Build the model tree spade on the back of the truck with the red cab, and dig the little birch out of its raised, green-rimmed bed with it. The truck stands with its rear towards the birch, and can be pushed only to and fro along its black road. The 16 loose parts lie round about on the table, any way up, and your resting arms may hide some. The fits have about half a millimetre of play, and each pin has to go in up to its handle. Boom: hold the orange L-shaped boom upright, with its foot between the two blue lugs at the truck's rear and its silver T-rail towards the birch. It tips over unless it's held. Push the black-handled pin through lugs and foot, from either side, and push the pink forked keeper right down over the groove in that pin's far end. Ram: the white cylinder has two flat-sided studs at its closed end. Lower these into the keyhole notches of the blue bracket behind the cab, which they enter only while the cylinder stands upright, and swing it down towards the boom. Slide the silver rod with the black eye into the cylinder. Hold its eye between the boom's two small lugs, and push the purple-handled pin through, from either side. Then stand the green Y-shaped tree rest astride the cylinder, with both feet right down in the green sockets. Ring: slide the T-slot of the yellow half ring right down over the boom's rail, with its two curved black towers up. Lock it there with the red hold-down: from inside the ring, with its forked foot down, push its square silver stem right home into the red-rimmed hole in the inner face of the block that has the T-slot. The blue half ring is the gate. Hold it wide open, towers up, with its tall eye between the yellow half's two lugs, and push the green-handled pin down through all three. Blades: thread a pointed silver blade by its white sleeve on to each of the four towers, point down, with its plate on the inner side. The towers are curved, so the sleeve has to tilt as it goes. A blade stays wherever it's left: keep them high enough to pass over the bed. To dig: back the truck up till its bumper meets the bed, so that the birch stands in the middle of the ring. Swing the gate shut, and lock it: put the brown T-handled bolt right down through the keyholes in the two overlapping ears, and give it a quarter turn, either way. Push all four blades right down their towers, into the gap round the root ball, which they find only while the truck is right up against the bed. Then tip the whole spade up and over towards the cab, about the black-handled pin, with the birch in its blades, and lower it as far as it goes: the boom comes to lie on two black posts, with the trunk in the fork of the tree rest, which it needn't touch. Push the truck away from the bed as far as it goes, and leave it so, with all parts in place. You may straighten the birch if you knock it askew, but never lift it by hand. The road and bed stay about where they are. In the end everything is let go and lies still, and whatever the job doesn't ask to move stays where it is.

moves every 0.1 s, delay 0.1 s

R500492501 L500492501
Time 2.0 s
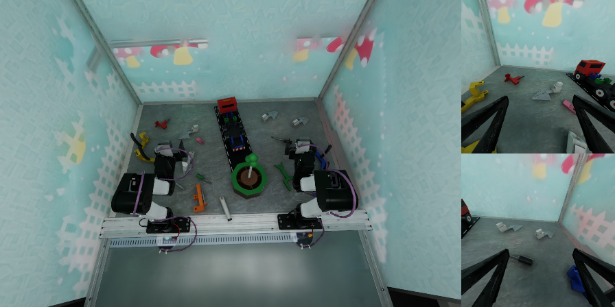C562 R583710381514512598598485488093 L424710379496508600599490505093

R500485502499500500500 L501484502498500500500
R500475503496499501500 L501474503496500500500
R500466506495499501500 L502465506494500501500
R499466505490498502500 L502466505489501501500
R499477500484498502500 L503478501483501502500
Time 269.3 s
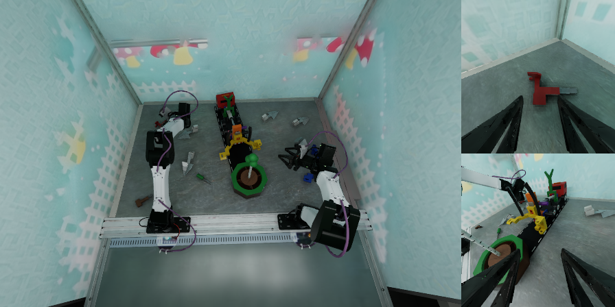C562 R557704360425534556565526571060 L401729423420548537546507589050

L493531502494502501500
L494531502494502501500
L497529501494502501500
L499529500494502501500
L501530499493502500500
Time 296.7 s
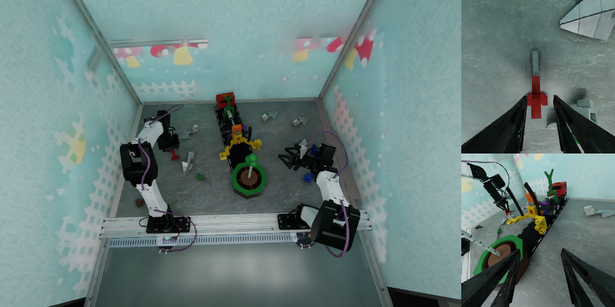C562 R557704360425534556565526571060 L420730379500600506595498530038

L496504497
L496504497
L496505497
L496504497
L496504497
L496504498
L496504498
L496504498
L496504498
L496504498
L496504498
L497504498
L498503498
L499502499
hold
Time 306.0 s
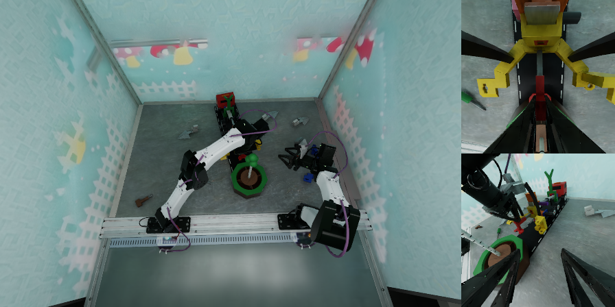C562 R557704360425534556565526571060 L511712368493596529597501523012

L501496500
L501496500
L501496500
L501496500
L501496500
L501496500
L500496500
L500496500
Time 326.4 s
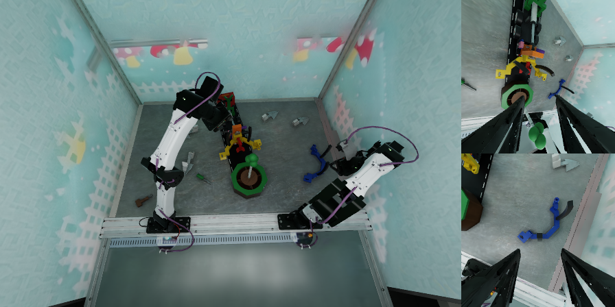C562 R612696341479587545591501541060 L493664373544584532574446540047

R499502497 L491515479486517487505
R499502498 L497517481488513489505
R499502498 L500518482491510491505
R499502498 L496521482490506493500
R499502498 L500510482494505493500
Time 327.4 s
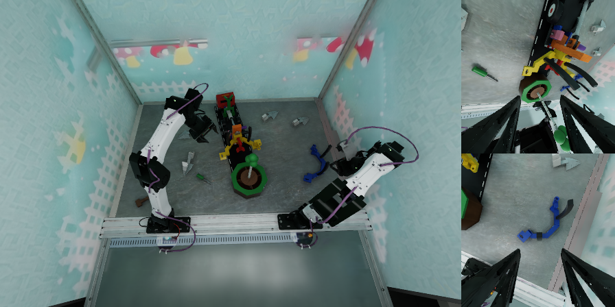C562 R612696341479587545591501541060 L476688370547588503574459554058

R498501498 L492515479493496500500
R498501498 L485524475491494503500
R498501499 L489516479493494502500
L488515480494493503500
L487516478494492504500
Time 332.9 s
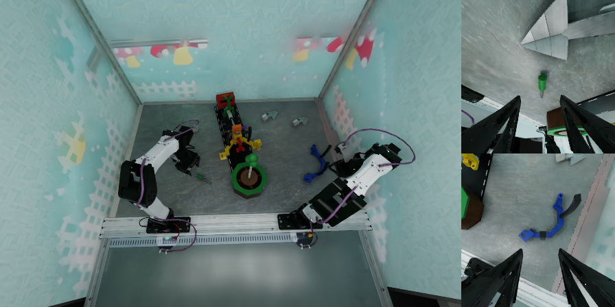C562 R611699340476587543591505541052 L452723345519597486553502584058

R504513514503501496491 L508523507503499498490
R505509514504502495500 L507521509503499499500
R505507512504502496500 L507520509503499499500
R504506510503502497500 L506517508
R504504510503501497500 L505516507
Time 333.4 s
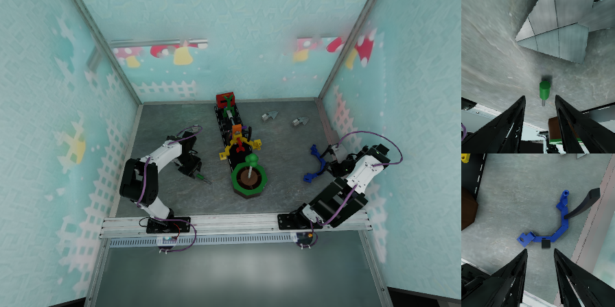C562 R609707343476587542591505541039 L454731343520597485554502584043

R504503510503501497500 L505514507
R503505509502501497500 L504514506
R502506509502501497500 L504515505
R503506509502501497500 L504515505
R503504508502501498500 L504513506
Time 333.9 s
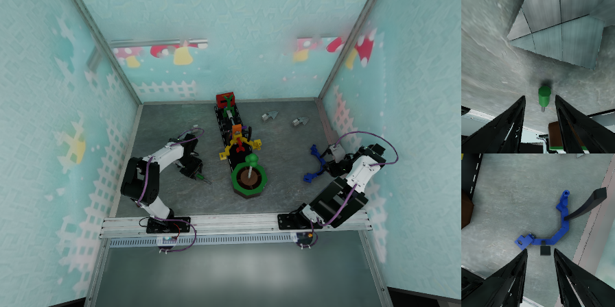C562 R608710345476587543591504541039 L455735343520597486554501584043

R505501507502501498500 L503510506
R505499506502501498500 L503507506
R504499505 L502506505
R503499505 L502506505
R503499505 L501505504
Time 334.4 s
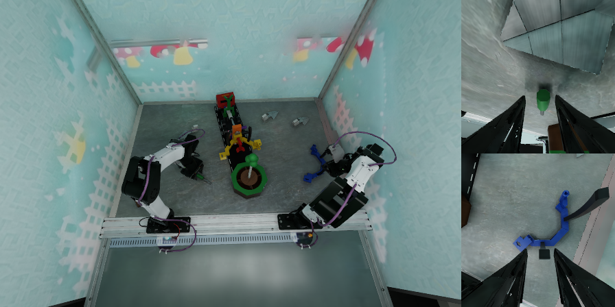C562 R609711346477587543591504541039 L456736343520597487554500584043

R503499505 L501505504
R503499504 L501505504
R503499504 L501505504
R503500504 L501505504
R503500503 L501505504
R502500503 L501504503
R502500503 L500502502
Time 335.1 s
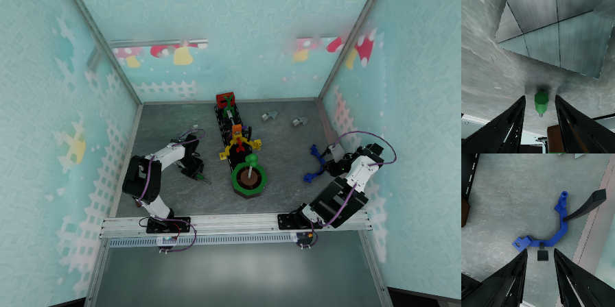C562 R609711346478587544591503541039 L456738344520597487554500584043

R502500503
R502500503
R502500503
R502500502
R502500502
hold
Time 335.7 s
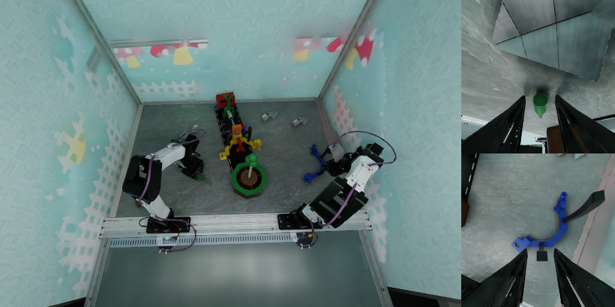C562 R609711347478587544591502541039 L456738344520597487554500584043

hold
R501500501500500500461 L500500500500500500460
R501500501500500500461 L500500500500500500460
R501500501500500500478 L500500500500500500472
R500500501500500500490 L500500500500500500483
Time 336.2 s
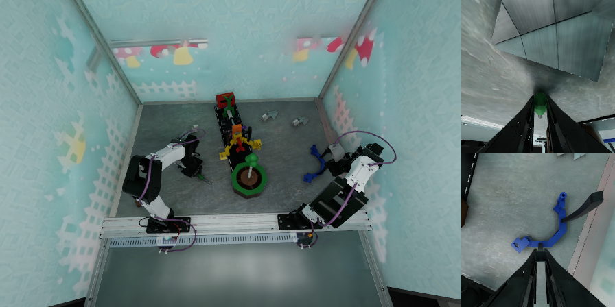C562 R609711347478587544591502541011 L456738344520597487554500584017

R500500501500500500490 L500500500500500500483
R501500501500500500490 L500500500500500500484
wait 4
R500488501 L501488502
R500475501 L502475504501501499490
R487460499501495499490 L511458516505505497490
R473447498503490499490 L520443528509508495490
R459451493504485500490 L524439533512511494490
R452459487504483500490 L525444527511513494490
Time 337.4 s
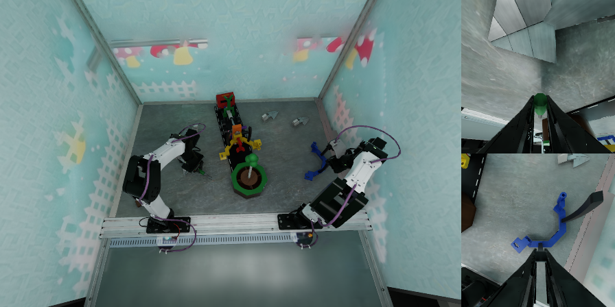C562 R607703348478588543590501544012 L459729351522597492555494583017

R450467484504483501490 L521453519509514495490
R461475488504486501490 L514468509505512497490
R462478488505486501490 L515469510506512497490
R462479488506485501490 L517468512507513496490
R456478486508482501490 L522460518510515495490
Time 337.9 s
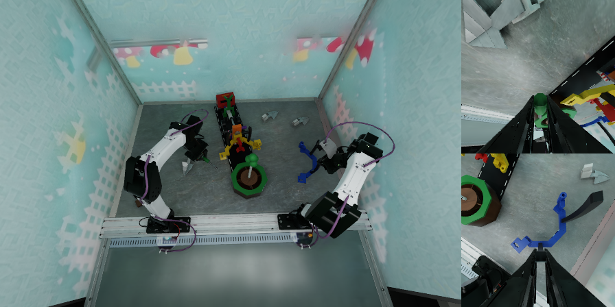C562 R593696343471588538581501558012 L466715359527596500564482575017

R464481488507485501490 L519466515509513495490
R463485485507485503490 L519465513510513496490
R461489483506484504490 L519465511510514496490
R457491481506482504490 L521462514511515496490
R453494479506480504490 L525457517514517495490
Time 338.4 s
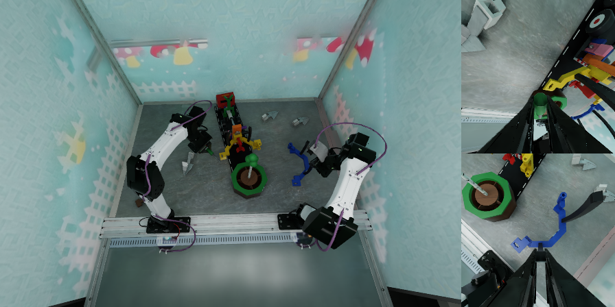C562 R582692338467587536570496572012 L472704365532595506572472564017

R455496480506480505490 L525456515515518495490
R462498483505483505490 L522461511513517495490
R465502489504485505490 L523460510514518495490
R467506495504486505490 L524459511516519495490
R472505499504489505490 L521465509514516496490
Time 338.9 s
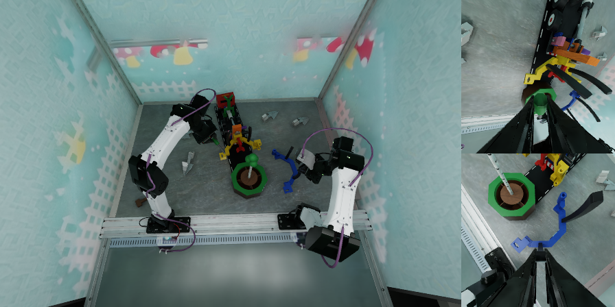C562 R569693332459586530552495585012 L480691371539591515579459545018

R479505508505493505490 L523463509516518496490
R484504516506497504490 L524461508518519496490
R486504517507498504490 L528458510521521496490
R488502516506499504490 L530456510523523495490
R493498513506501504490 L530457510523523496490
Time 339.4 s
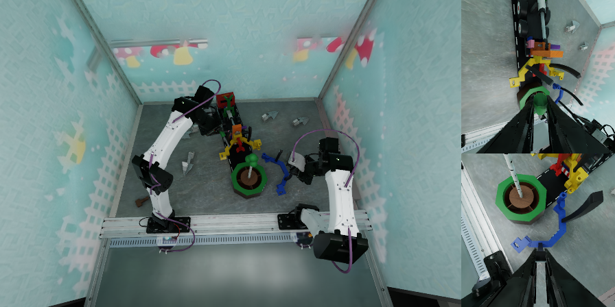C562 R562697332455585526543495590012 L487681375545587522583451525018

R496496510505501503490 L529460510524523496490
R496495507505500503490 L529463510525523497490
R496495505504499503490 L529466508525523497490
R496496504504499503490 L531465510527523496490
R496496504503499503490 L533465512529522496490
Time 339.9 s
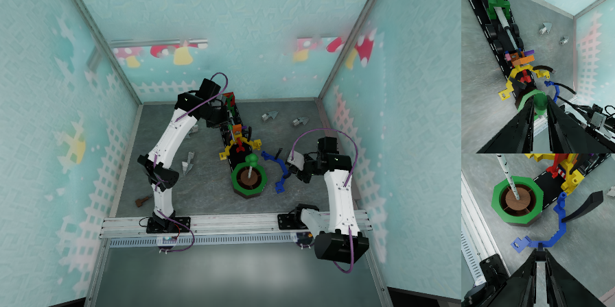C562 R561698335455585529545494589012 L497670378554579529584447489018

R496496504503499503490 L535467514530522496490
R496495504504499503490 L536466516532521495490
R496495504504499503490 L538468517533521495490
R496495504504499503490 L538470518534520495490
R496495504504499503490 L540474517534519495490
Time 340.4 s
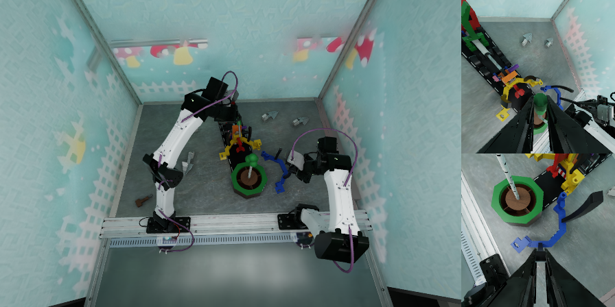C562 R561698335455585528545494589012 L507665381562571534577453458018

R496495503504499503490 L542481517534518496490
R496495503504499503490 L543487515534517496490
R496495503504499503490 L543486514535517495490
R496495503504499503490 L542488510537515494490
R496495503504499503490 L540485507539514492490
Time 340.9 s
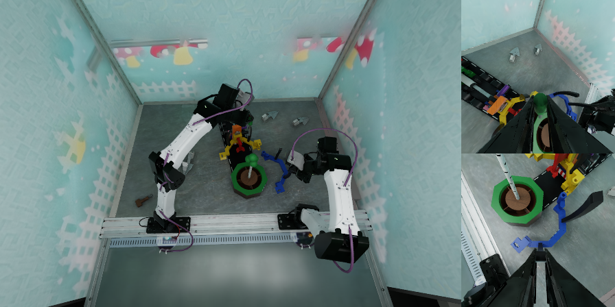C562 R561698335455585528545494589012 L521671384569563536565467432018

R496495503503499503490 L536486499539512490490
R496496503503499503490 L531477495539511487490
R496497502 L522460498535507486490
R497498501 L516453500532505484490
R497498501 L511452502529503485490
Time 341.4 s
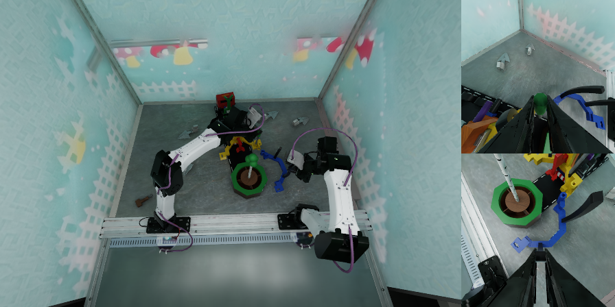C562 R561697335454584529544493589012 L531688380574557536553483417018

R498498501 L507460499525502486490
R498497501 L507463498521501488490
R498498500 L507463499519501489490
R498498500 L505461501517500490490
R498498500 L503460501516500490490
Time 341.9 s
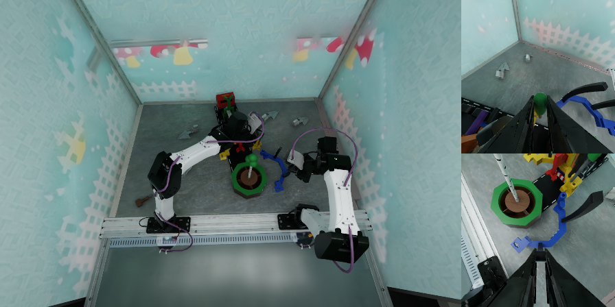C562 R561698336454584530544493589012 L534690378579546540549492413018

R498498500 L501462501515500491490
R498497500 L501464500514500491490
R498498500 L501467500513499492490
R499498500 L501469500512499492490
L501469501511499493490
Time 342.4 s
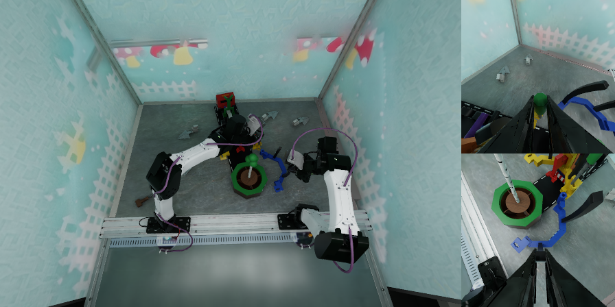C562 R560697336453583530544493589012 L534690377581542541548494412018

L502469501510499494490
L501469502510499494490
L501469502510499494490
L501469502510499494490
L501469501509499495490
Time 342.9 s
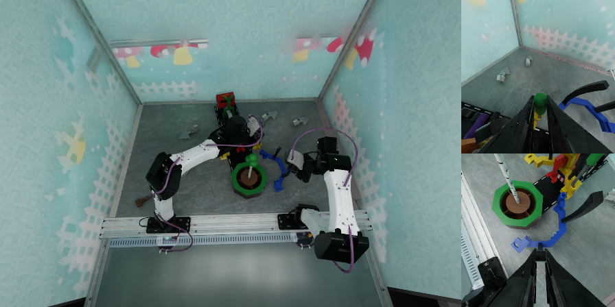C562 R560697336452583530544493590012 L534690377581541542548495412018

L501469501509499495490
L501469501509499495490
L501469501509499495490
L501469501509499495490
L501469501509499495490
L501469501509500495490
L501472502508500495490
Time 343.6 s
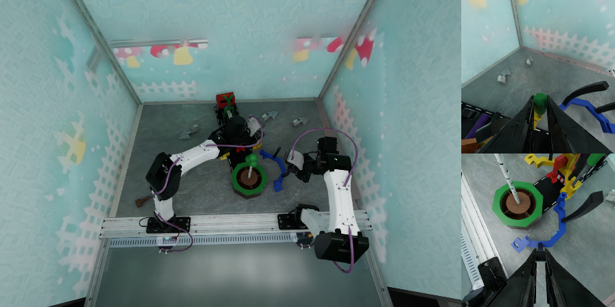C562 R560697336452583530544493590012 L534689377581540543548497412018

L501479503506500496490
L501488503504500497490
L501492503502499498490
L501492503502499498490
L501493503
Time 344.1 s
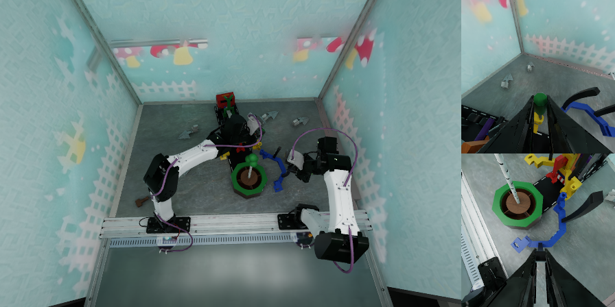C562 R560697336452583530544493590012 L534684377582536545548499412018

L501492502
L501492502
L501493502
L501492502
L501492502
L501493502
L501492502
L501492502
L501493502
L501492502
L501492502
L501492502
L501492502
L501493502
L501492502
L501493502
L501494501
L501494501
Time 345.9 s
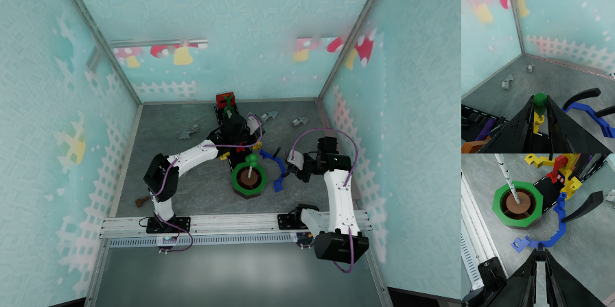C562 R560697336452583530544493590012 L534684377582535545548500413018

R499501503 L501494501
R499503505 L501494501
R499503506 L501494501
R499504508501500500490 L501494501
R498505510502499501490 L501495501
R498506509 L501495501
R498506507 L501496501
R498507504 L501496501
